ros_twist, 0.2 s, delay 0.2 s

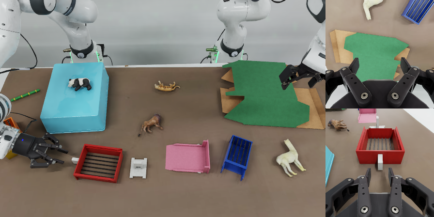R 653 -374 44, 14 87 -48, 99 -17 0, 40. L 538 445 291, -11 3 -99, 3 -100 -4, 88. Camera 1052 -30 889, -59 4 -81, 4 100 2

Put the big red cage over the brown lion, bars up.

right_twist: {linear: {x: -0.002, y: -0.001, z: 0.000}, angular: {x: 0.00, y: 0.00, z: 0.00}}
right_gripper: {position: 0.040}
left_twist: {linear: {x: 0.000, y: 0.000, z: 0.000}, angular: {x: 0.00, y: 0.00, z: 0.00}}
left_gripper: {position: 0.088}
